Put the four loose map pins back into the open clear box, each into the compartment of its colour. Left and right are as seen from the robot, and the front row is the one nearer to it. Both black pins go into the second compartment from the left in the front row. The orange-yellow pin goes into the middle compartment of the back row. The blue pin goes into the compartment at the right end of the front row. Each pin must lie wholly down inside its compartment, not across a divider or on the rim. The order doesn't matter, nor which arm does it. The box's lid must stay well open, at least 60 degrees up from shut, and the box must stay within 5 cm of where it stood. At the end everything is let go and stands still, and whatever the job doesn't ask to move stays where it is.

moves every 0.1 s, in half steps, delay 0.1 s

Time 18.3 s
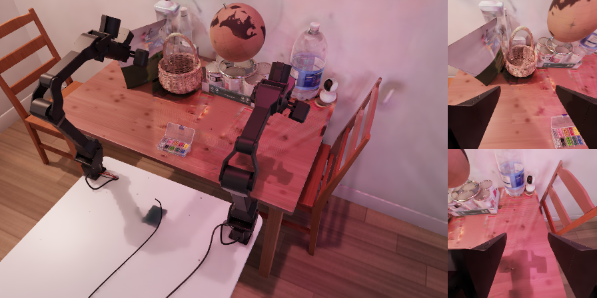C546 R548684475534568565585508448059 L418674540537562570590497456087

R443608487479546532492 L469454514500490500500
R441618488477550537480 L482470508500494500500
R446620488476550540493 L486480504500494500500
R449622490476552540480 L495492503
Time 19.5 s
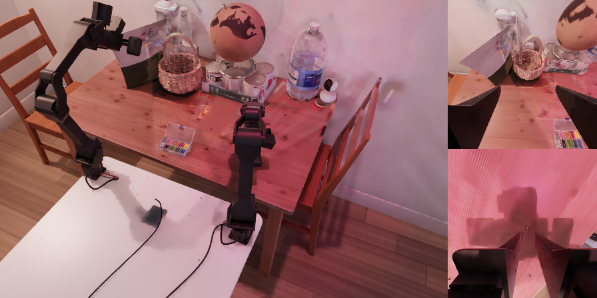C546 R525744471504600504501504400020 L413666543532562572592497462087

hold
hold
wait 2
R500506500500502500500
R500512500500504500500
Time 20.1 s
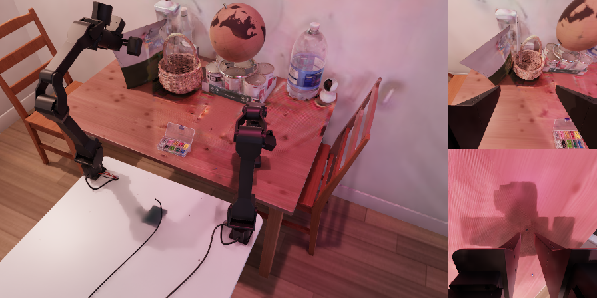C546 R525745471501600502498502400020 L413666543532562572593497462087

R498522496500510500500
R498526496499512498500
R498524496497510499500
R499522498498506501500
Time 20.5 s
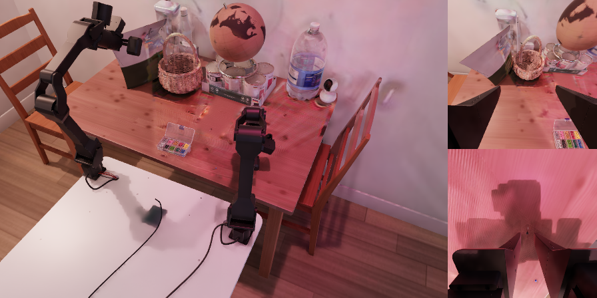C546 R525749471502600502492502400020 L413666543532562572593497462087

R499516498
R502512499
R500506500500500500480
R499504498500500500480
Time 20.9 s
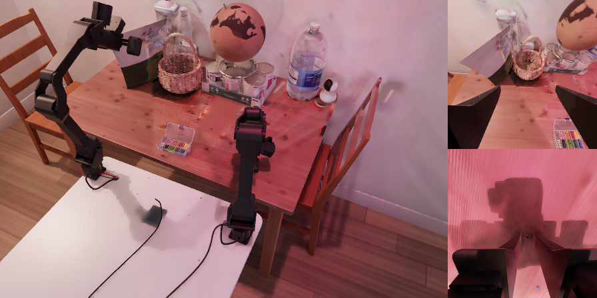C546 R525752471502600502490502401013 L413666543532562572593497462087

R499502498500500500494
hold
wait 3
R499488498
R497476499
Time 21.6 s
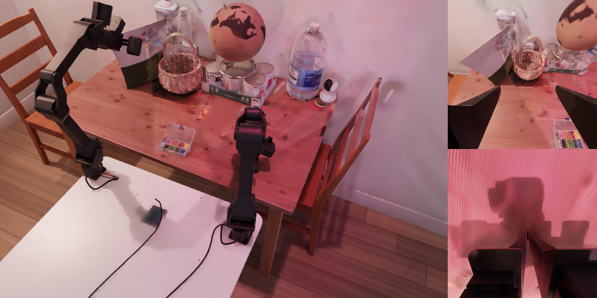C546 R525752471502600502490502401002 L413666543532562572593497462087

R466462512502490499497
R437454520502480499497
R400458531503466501497
R380466536503460501497
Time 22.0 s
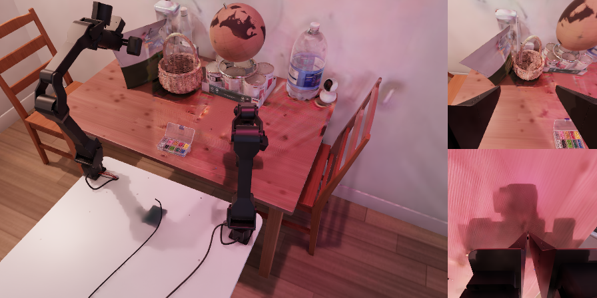C546 R516745473502600502500502400002 L413666543532562572593497462087

R366476540504450500497
R366484538504446500497
R364490539503442501497
R364492539502438499497
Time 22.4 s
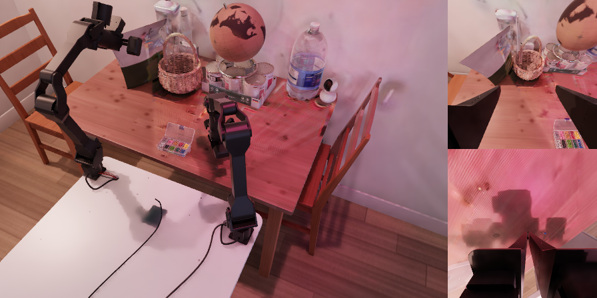C546 R490741480501600504534504406002 L413666543532562572593497462087

R364496539504438498497
R364500539504438500497
R369504536503440501497
R375506536503442501497
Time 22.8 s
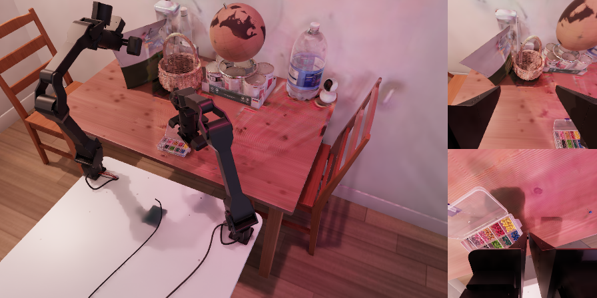C546 R463741488499600505570505429002 L413666543532562572593497462087

R397506530504450500497
R419508524504456500497
R446506516503466501497
R466504512501472502497
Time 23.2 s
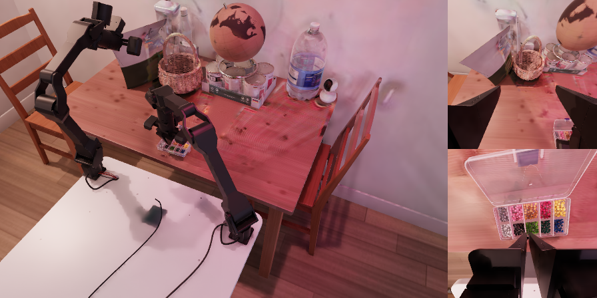C546 R444744493497600507590506456002 L413666543532562572593497462087

R485502505500486500497
R495500503
hold
hold
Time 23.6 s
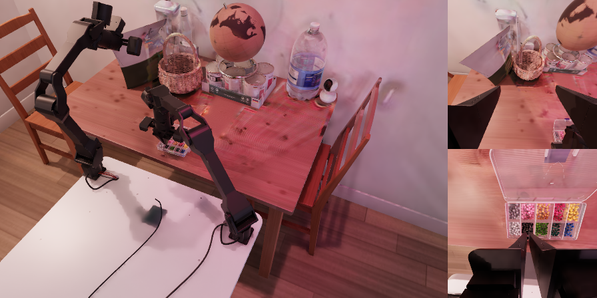C546 R441744494496600506593506465002 L413666543532562572593497462087

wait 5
R497508497
R497516497
R497524497
R499524498
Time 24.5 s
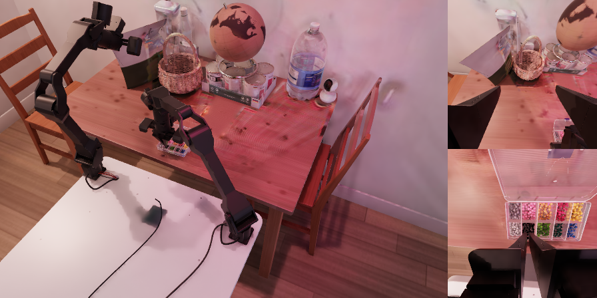C546 R440746494496600506593506465002 L413666543532562572593497462087

R500518500
R500514500
R500508500500498500514
R500504500500498500506
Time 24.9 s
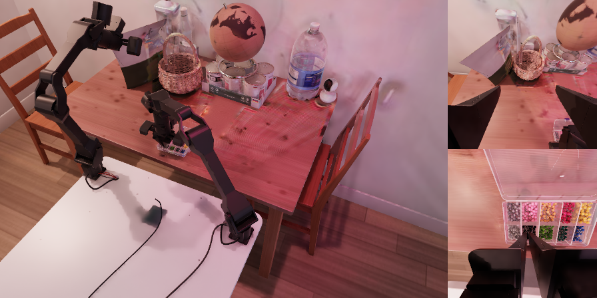C546 R440749494496600506593506465003 L413666543532562572593497462087

R500502500500500500505
hold
hold
hold
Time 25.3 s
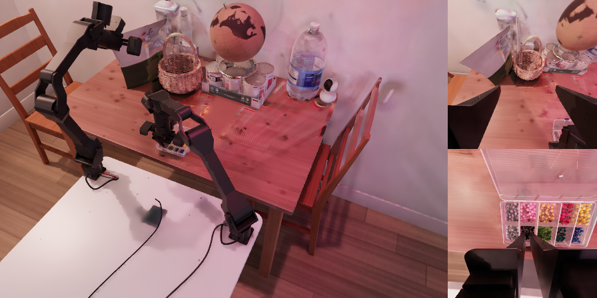C546 R440750494496600506593506465006 L413666543532562572593497462087

hold
R500488500
R500474500500498500500
R527464487500492500500
R554462473499486498500
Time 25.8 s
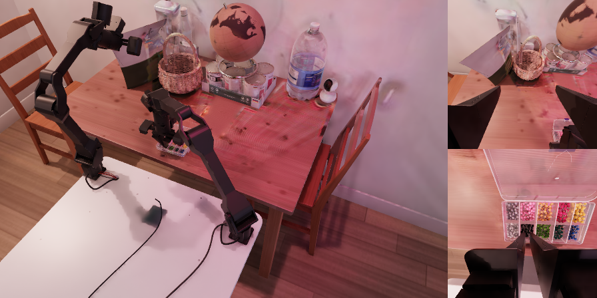C546 R441747493496600506594506466006 L413666543532562572593497462087

R590474456499480498500
R611486444499476498500
R624500440499474498513
R624504440498472496513
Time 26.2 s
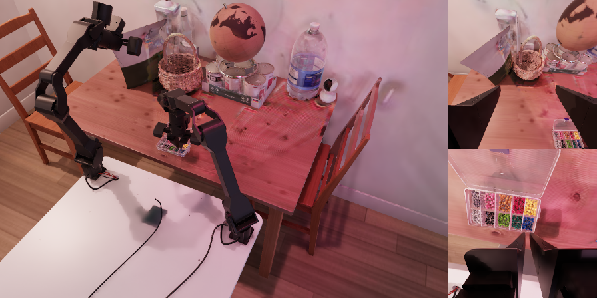C546 R460742484497600505598504479010 L413666543532562572593497462087

R618510441498472496505
R613514443499472498500
R592518455499474498500
R574520464499476498500
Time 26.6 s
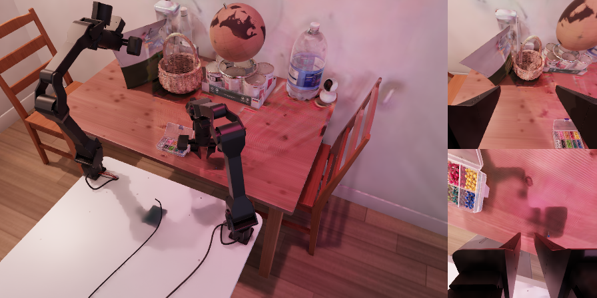C546 R483744473497600503600503499020 L413666543532562572593497462087

R545516477499480498500
R529512487499486498500
R512504497502492499500
R504500498
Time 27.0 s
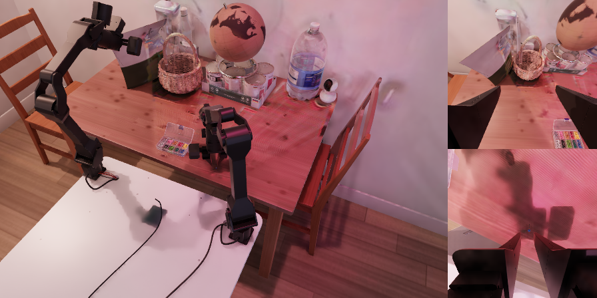C546 R491747468498600502599502511020 L413666543532562572593497462087

hold
hold
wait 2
R501508502
R503516503
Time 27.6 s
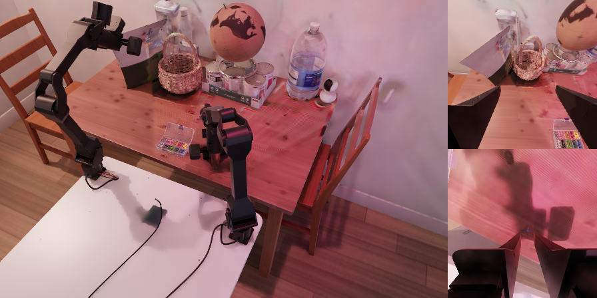C546 R491747468498600502599502512020 L413666543532562572593497462087

R503522501
R500524500
R500518500
R500512500
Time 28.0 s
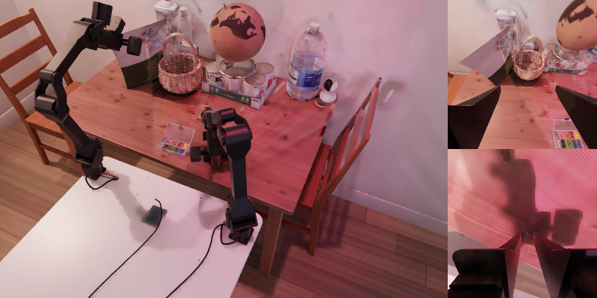C546 R492751469498600503599502511020 L413666543532562572593497462087

R500506500500500500480
R500504500500500500480
R500502500500500500495
hold
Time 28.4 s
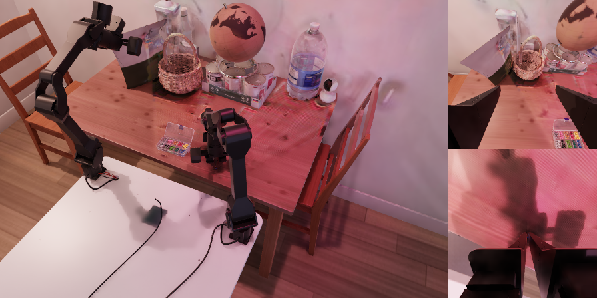C546 R492752469498600503599502511002 L413666543532562572593497462087

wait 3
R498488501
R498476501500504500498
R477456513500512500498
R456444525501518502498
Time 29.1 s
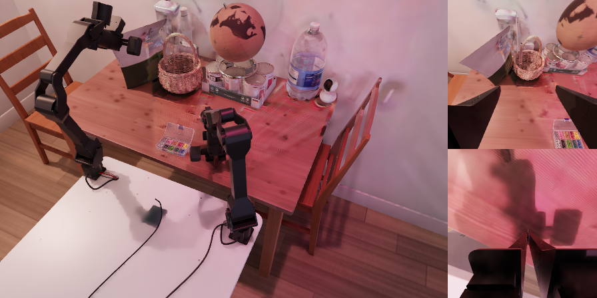C546 R491749469498600502600502510002 L413666543532562572593497462087

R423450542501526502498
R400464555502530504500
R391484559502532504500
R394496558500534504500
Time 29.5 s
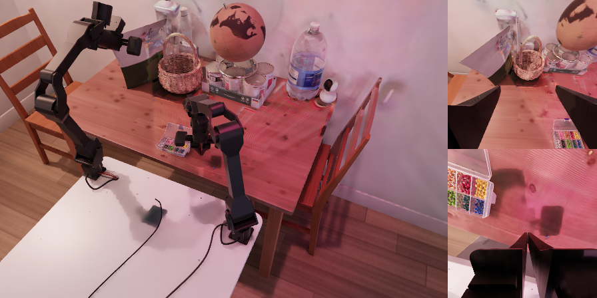C546 R475741478497600504600503491001 L413666543532562572593497462087

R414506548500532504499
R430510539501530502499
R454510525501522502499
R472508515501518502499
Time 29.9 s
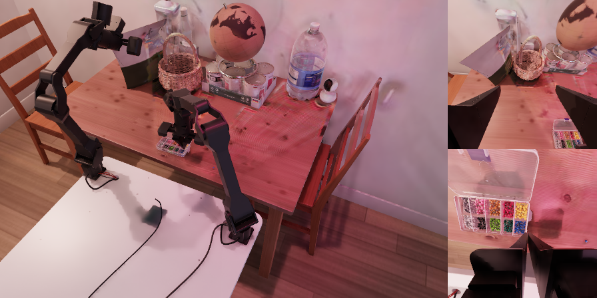C546 R459743487496600504596505471001 L413666543532562572593497462087

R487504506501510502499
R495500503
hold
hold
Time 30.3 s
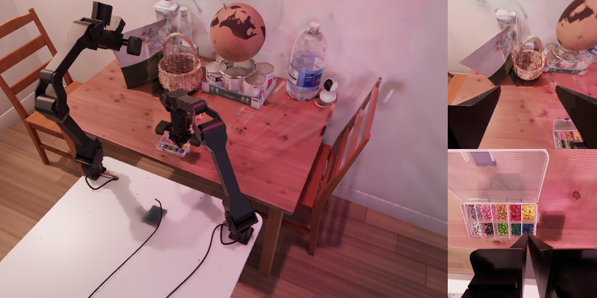C546 R457744488496600505593505464001 L413666543532562572593497462087

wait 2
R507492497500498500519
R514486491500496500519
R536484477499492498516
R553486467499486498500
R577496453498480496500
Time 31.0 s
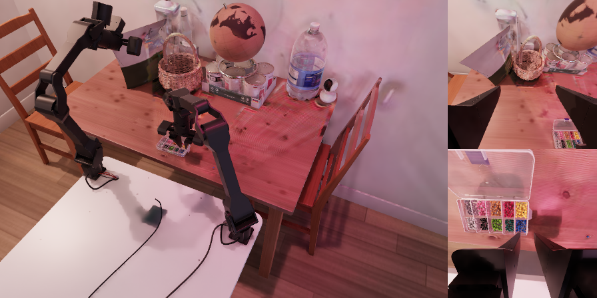C546 R462741485496600504595505469021 L413666543532562572593497462087

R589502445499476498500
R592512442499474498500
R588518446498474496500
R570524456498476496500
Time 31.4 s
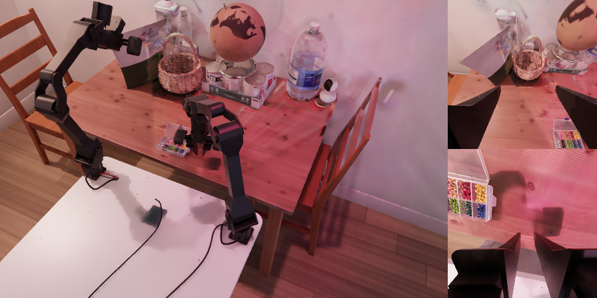C546 R479742475497600503599504485020 L413666543532562572593497462087

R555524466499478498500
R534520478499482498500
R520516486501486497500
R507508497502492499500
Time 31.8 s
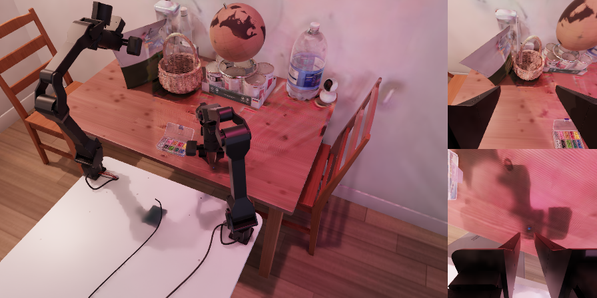C546 R489746468498600502600502499020 L413666543532562572593497462087

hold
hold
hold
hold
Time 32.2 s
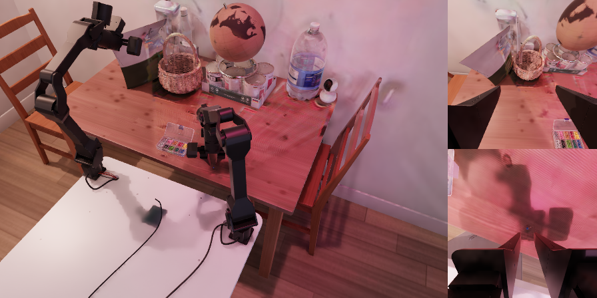C546 R489747468498600502600502501020 L413666543532562572593497462087

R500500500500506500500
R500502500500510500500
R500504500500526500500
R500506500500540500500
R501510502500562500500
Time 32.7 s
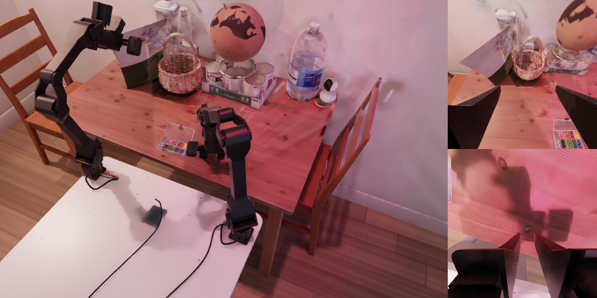C546 R489747468498600503599502489020 L413666543532562572593497462087

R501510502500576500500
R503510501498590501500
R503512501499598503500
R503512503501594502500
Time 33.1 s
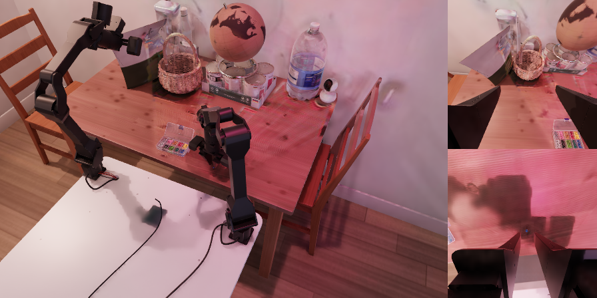C546 R490749468500600503579502439020 L413666543532562572593497462087

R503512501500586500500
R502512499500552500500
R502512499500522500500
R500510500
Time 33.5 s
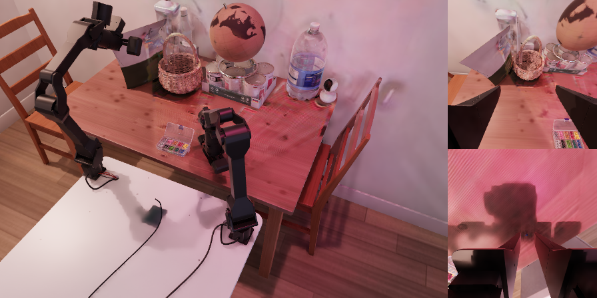C546 R490751469501600503541502409020 L413666543532562572593497462087

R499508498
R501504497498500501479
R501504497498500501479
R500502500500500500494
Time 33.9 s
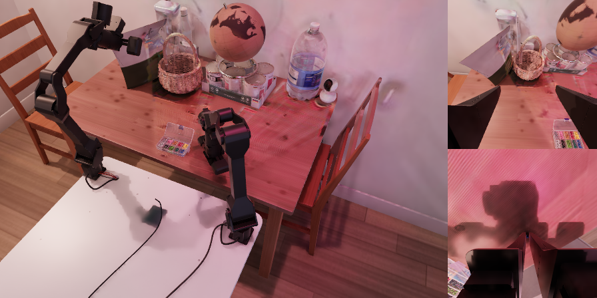C546 R490752469501600503541502409004 L413666543532562572593497462087

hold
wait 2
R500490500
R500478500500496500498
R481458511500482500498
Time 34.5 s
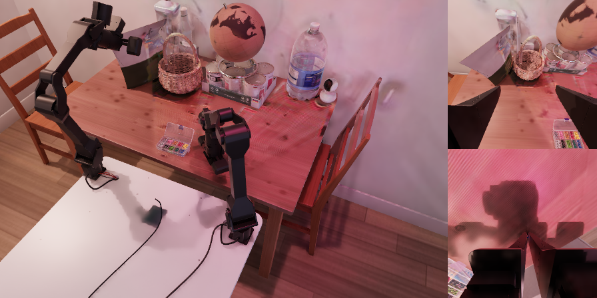C546 R490751469501600503541502409002 L413666543532562572593497462087

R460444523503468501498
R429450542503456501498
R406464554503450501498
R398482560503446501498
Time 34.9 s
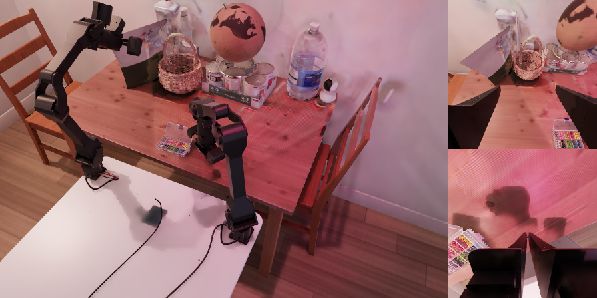C546 R480742475500600504561503421002 L413666543532562572593497462087

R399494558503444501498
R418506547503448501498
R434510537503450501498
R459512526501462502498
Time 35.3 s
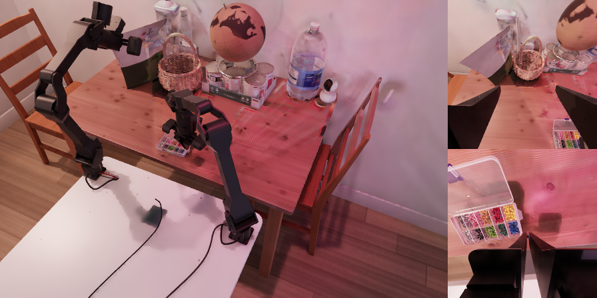C546 R462742485498600505586504449002 L413666543532562572593497462087

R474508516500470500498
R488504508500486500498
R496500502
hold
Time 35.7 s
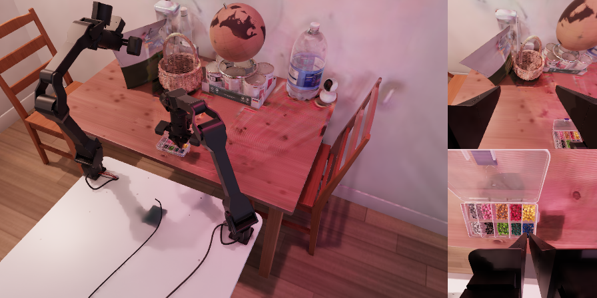C546 R457744488496600504594505465002 L413666543532562572593497462087

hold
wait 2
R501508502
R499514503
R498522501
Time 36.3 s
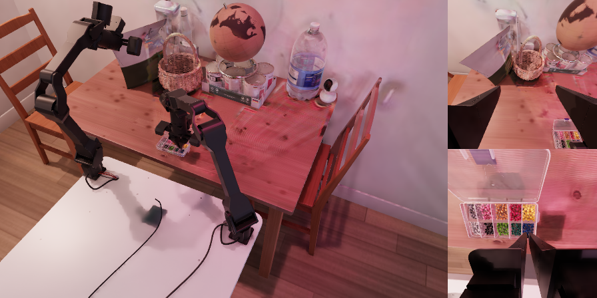C546 R457745488496600504593505465002 L413666543532562572593497462087

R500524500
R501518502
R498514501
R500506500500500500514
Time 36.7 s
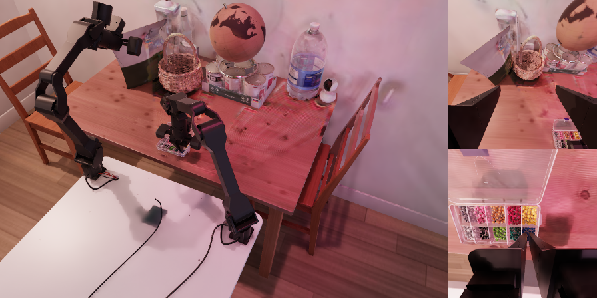C546 R457749488496600504593505465002 L413666543532562572593497462087

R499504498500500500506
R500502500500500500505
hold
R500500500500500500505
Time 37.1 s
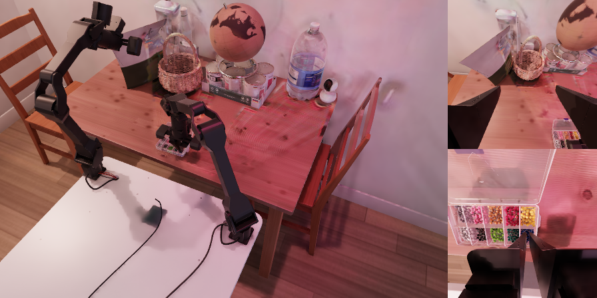C546 R457749488496600504593505465005 L413666543532562572593497462087

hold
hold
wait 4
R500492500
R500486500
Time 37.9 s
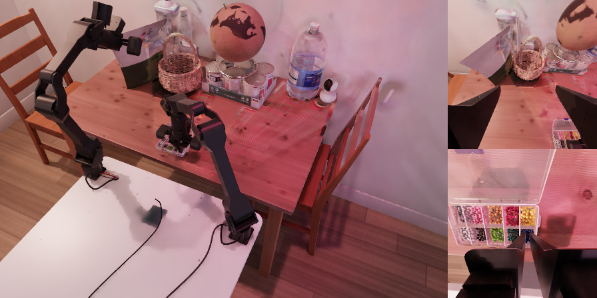C546 R457749488496600504593505465006 L413666543532562572593497462087

R499482498
R499484498
R502492499500500500493
R503496501500500500493
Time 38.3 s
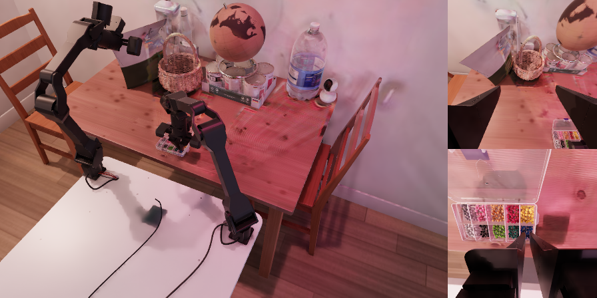C546 R457747488496600504593505465003 L413666543532562572593497462087

R503502503
R503504503
R503506503
R503508505
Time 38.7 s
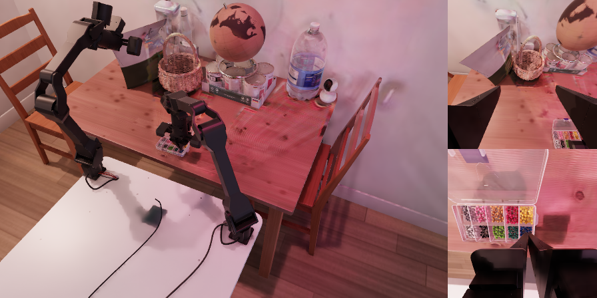C546 R458747488496600504593505464000 L413666543532562572593497462087

R503508505
R501506506
R502504504
hold
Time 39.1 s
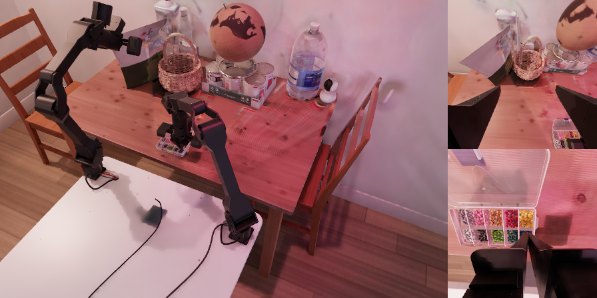C546 R458748489496600504593505464000 L413666543532562572593497462087

hold
hold
R500490500
R500480500
R527472510500506500500
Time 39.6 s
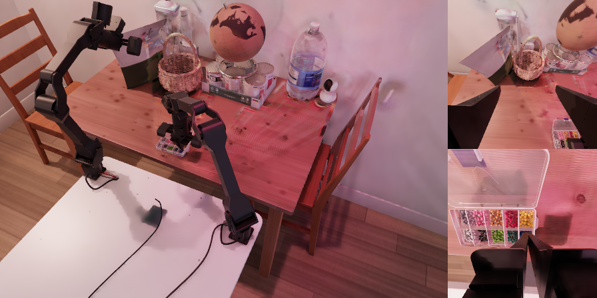C546 R458747489496600504593505464000 L413666543532562572593497462087

R552470518502510499500
R585480527499516498500
R601490533499516498500
R611498535499520498520
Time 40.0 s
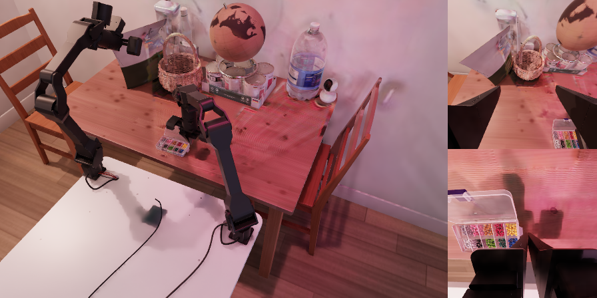C546 R470742493497600504590504457000 L413666543532562572593497462087

R611502535499520498520
R604508534499520498516
R601514533499520498500
R582514526499518498500
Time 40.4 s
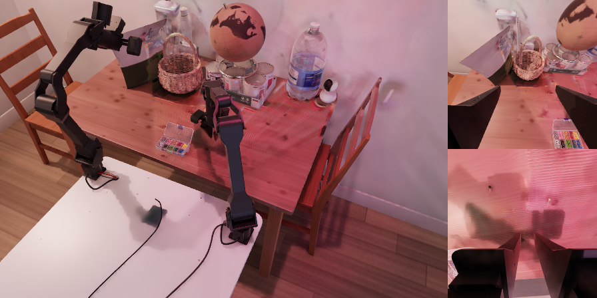C546 R492743500499600504583503444020 L413666543532562572593497462087

R565514521501518497500
R542514514501514497500
R527512510500510500500
R511506504
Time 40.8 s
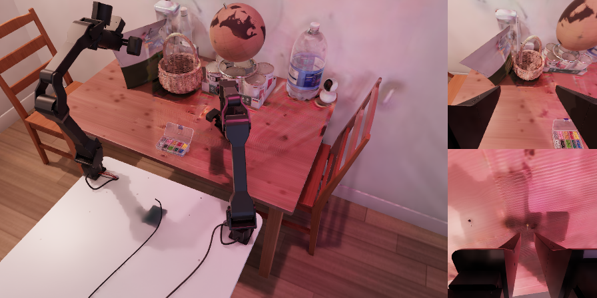C546 R504746504500600504577502436020 L413666543532562572593497462087

hold
hold
hold
R498508501
R499518503
